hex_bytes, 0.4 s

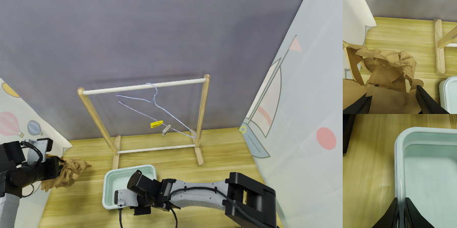R -181 753 173, -67 74 -1, -13 -11 98, 9. L -439 604 272, -7 79 60, 99 -1 13, 40. Camera 839, -2 77 64, 100 3 0

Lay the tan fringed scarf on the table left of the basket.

800800800800800800F348017FE88B8627FC765FFF
